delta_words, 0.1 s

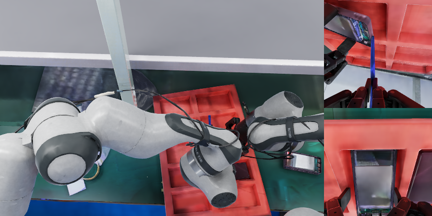R 236 1096 424, -43 90 -7, 11 -3 -99, 76. L 170 1011 456, 3 54 84, -99 16 -6, 8. Camera 1130, -1 88 47, 100 1 0

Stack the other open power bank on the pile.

R right 1 up 4 near 7 tipnear 1 ccw 1 tipleft 1 close 31 L right 6 up 9 near 4 tipright 1 close 8
